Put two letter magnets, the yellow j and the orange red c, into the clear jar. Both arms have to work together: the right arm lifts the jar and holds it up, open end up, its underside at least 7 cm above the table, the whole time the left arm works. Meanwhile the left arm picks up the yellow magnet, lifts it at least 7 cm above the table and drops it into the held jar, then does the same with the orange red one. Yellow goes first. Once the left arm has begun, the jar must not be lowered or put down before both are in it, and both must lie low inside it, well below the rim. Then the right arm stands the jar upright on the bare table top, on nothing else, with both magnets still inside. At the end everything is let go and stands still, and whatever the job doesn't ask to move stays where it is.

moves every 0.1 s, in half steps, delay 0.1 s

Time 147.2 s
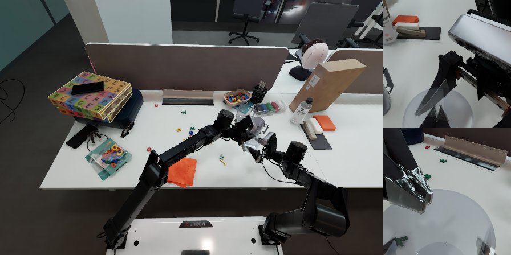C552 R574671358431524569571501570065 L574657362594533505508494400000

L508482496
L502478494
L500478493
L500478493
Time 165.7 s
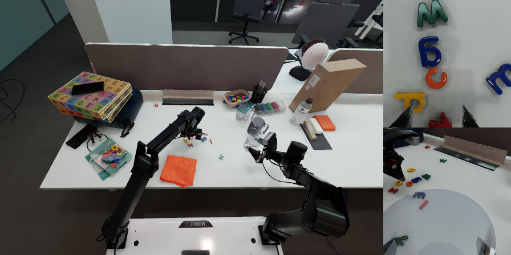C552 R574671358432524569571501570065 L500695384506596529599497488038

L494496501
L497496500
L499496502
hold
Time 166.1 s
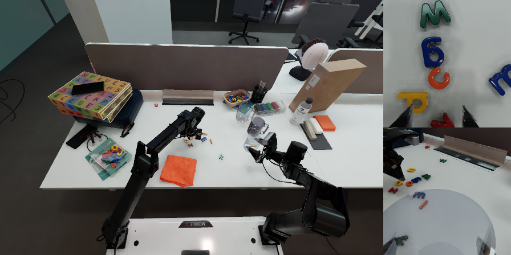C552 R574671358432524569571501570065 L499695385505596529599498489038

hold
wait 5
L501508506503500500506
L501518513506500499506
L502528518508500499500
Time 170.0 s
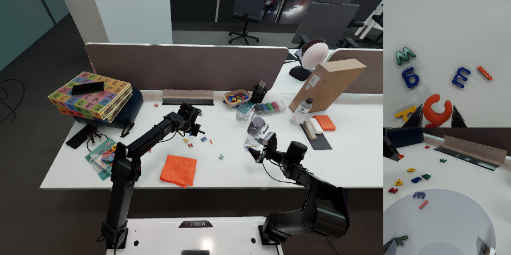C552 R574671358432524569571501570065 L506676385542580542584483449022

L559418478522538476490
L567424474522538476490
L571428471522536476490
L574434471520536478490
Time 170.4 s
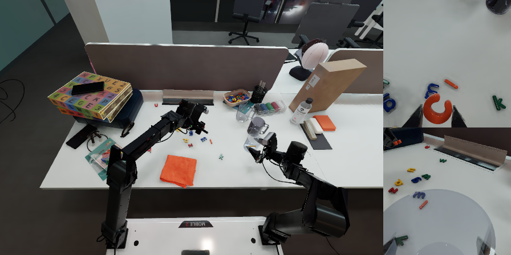C552 R574671358432524569571501570065 L516666382560570539569480431022

L577438470519536477490
L553452481515526481490
L554460482515526481490
L565462477516530480490
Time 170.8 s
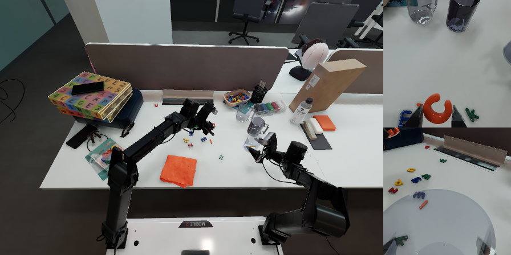C552 R574671358432524569571501570065 L527660378572560533554480418022

L553468481513524485490
L559466475514526483490
L568464476518530478490
L553470483514522483490
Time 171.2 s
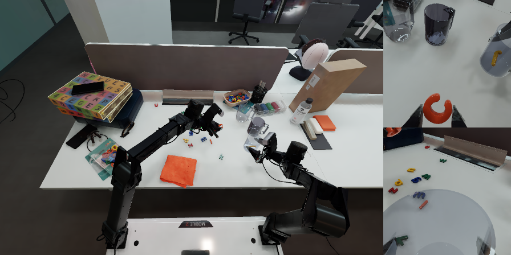C552 R574671358432524569571501570065 L537657375582552525540482410022

L559472475514526483490
L567470474519530479490
L552474478515524481490
L555478473514526483490
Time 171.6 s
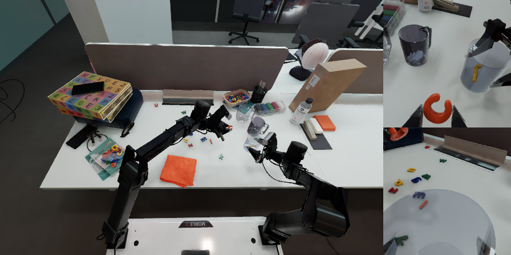C552 R574671358432524569571501570065 L548657371588544516525485404022

L567474471518530478490
L551478479514524483490
L555482473511518488490
L559478475510512490490
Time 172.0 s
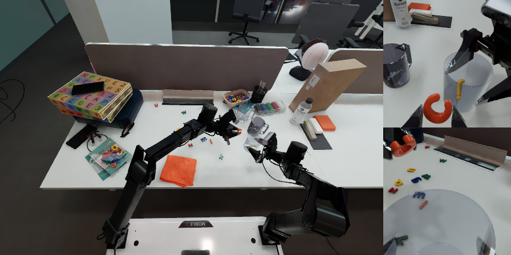C552 R574671358432524569571501570065 L557656368593536508512490401022

L560484473507512490490
L544488479506508492490
L532486486505504493490
L530482492503500495490
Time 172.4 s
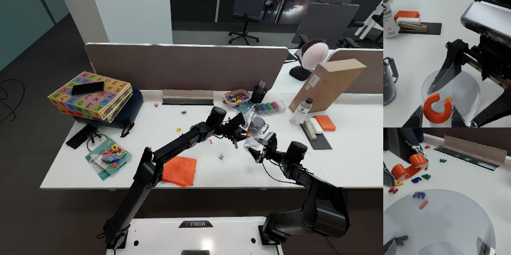C552 R574671358432524569571501570065 L566657364594534504507492401022

L530484492503500495490
L527488485
L520490489
L518488491
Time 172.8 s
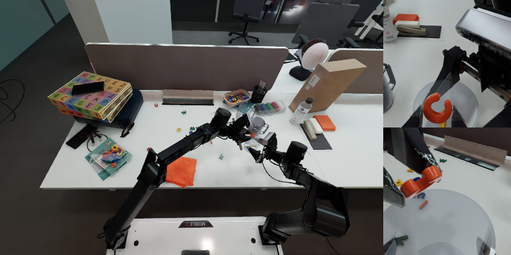C552 R574671358432524569571501570065 L571657363594534504507493400022

L517486493
L517488493
L518488491
L512486494
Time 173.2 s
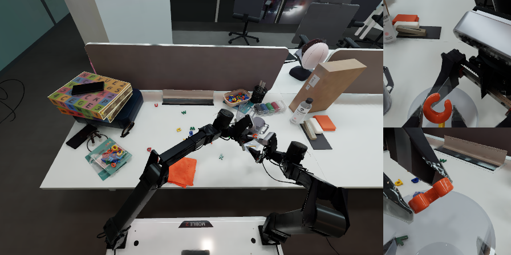C552 R574671358432524569571501570065 L574657362594534505507493400022

L506486495
L503484495
L502484497
L502484497
L503484495
L502484497
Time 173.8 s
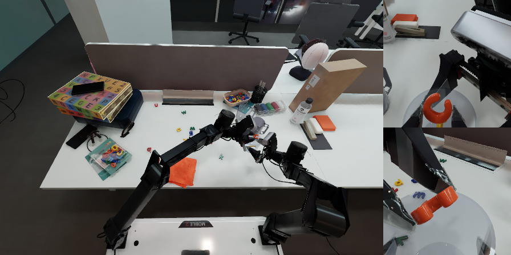C552 R574671358432524569571501570065 L574658362594534505507493401022

L502484497
L501488498
L501490498
L501492498
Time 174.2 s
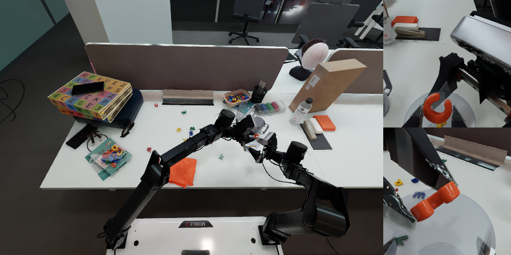C552 R574671358432524569571501570065 L574657362594533505507493400022

L500494497
hold
hold
hold
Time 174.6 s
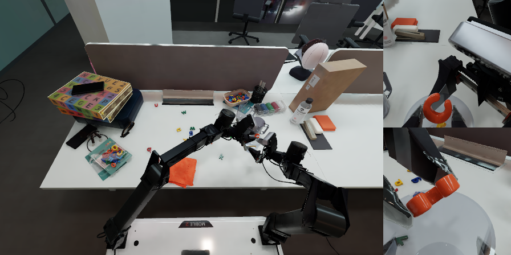C552 R574671358432524569571501570065 L574656362595532504507493400022

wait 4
L500500500500500500515
L500500500500500500515
L500500500500500500512
hold
hold
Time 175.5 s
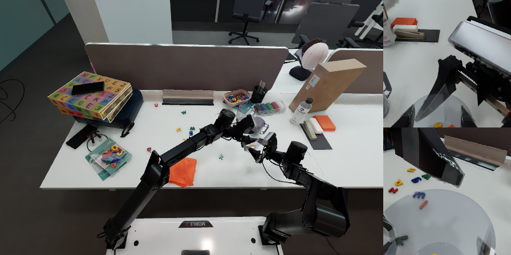C552 R574671358432524569571501570065 L574656362595532504507493400036

hold
hold
L481498499
L462494498
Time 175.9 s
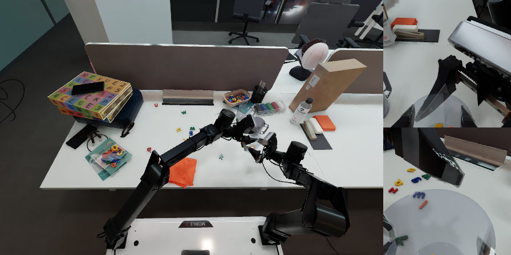C552 R574671358432524569571501570065 L574657361594533504507493400036

L441486498
L430482500
L450488499
R500510500 L450490495
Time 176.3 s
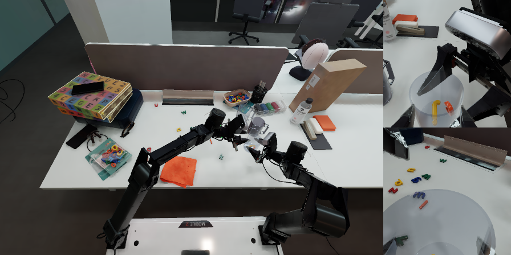C552 R574671358432524569571501570065 L562653360595532505507493401036

R500520500 L438496488
R500522500 L439492489
R500530503 L437486493
R500542503 L433492488
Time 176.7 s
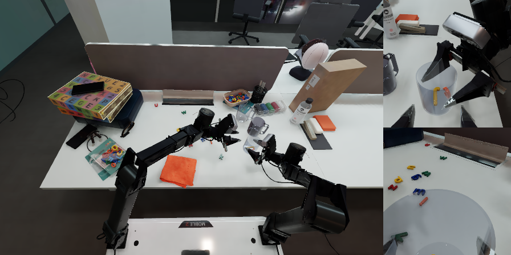C552 R574675358432524569571501570065 L550651358595532505507493401036

R500534500 L452496488
R500540500 L460496494
R500556503 L460502491
R500564503 L473502493
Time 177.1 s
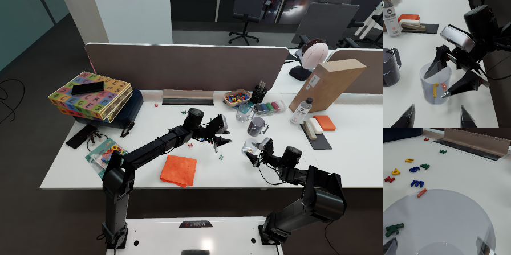C552 R574685357431525568571502570065 L541650355595532504507493401036

R500556503 L487502501
R500544503 L499506502
R502536501 L500508500
R500520503 L500506500
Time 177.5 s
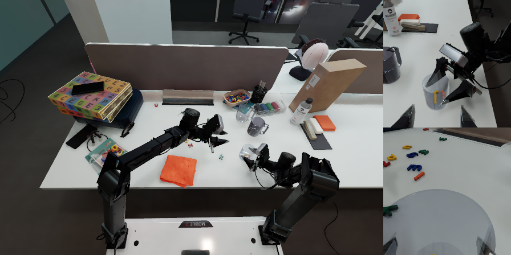C552 R574694357431525568571502570065 L539649355595531504507493400036

R500512500 L500506500
R500504500 L500506500
L500506500
R500502500498500499523 L502504501
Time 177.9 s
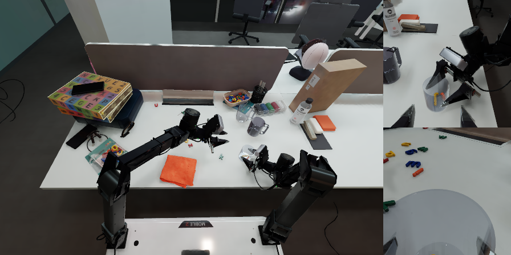C552 R574695358431524569571501571065 L539649355595531504507494400036

R500504500498500499523 L502504501
R500504500498502499519
hold
hold
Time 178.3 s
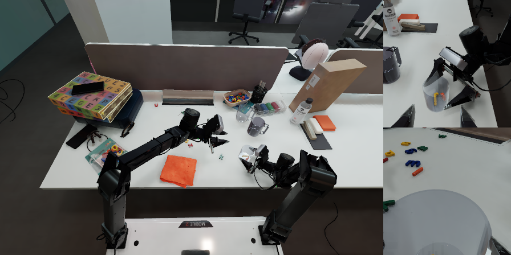C552 R574696357432525569571501570086 L540650355595532504507493400036

hold
hold
R510498490
R521496480
R533490462
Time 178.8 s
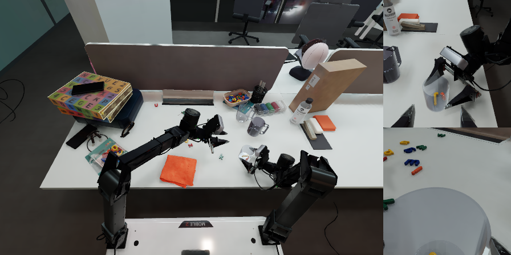C552 R576695356433525570572500569086 L540650355595532504507493400036

R539484451
R536476452
R524472458499494504500
R517474465499494504500
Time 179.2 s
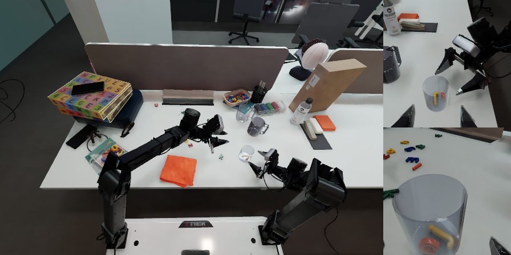C552 R584691349433525570573500569086 L540650355595532504507493400036

R512478472
R504486481
R500486486
R501482488
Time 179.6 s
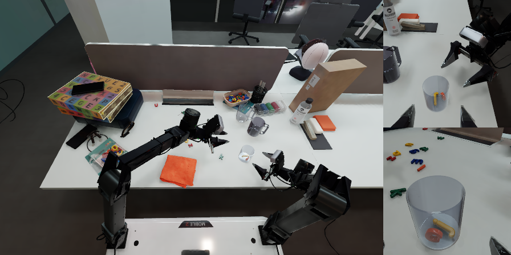C552 R586688346433526569572501570086 L540650355595532504507493400036

R502480490
R501482488
R502482490
R501482491
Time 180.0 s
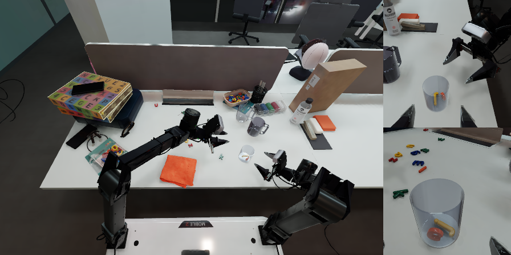C552 R588685345433526569572500570086 L540650355595532504507493400036

R500484490
R497488493
R496490495
R497492498
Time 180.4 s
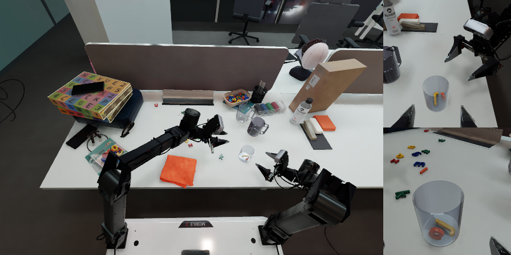C552 R588684344433526569572500570086 L540650355595532504507493400036

R497492498
R497494498
R497494498
R498494499
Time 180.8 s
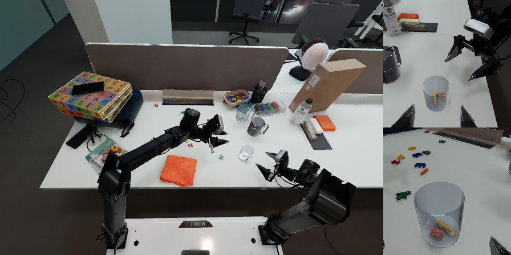C552 R588683344432525569571501570086 L540650355595532504507493400036

hold
hold
hold
hold
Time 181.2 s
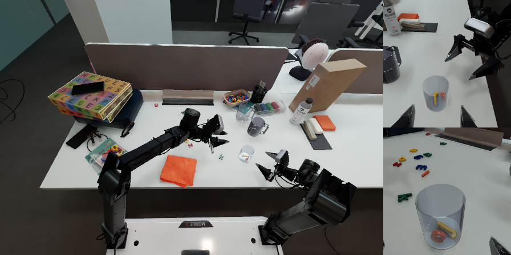C552 R588683344431524569571501570086 L540650355595532504507493400036

hold
hold
hold
hold
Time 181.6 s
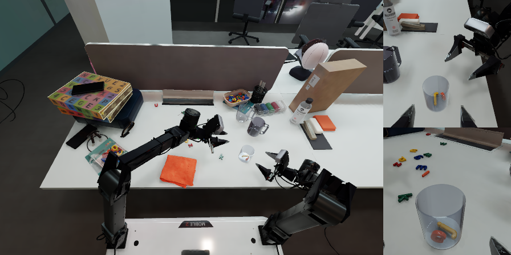C552 R588683344431524569571501570086 L540650355595532504507493400036

hold
hold
hold
hold
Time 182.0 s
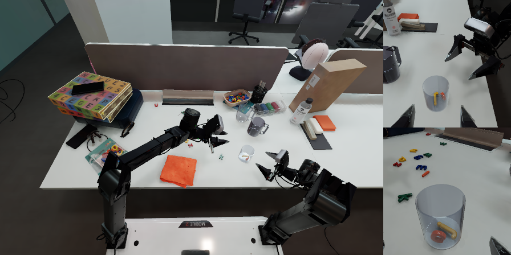C552 R588683344431524569571501570086 L540650355595532504507493400036

hold
hold
hold
hold
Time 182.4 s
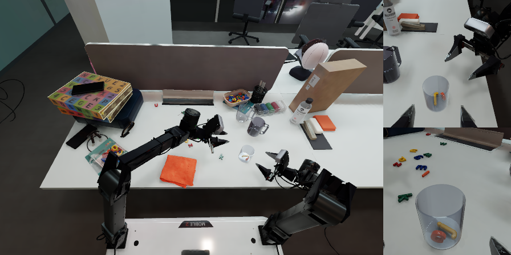C552 R588683344431524569571501570086 L540650355595532504507493400036

done
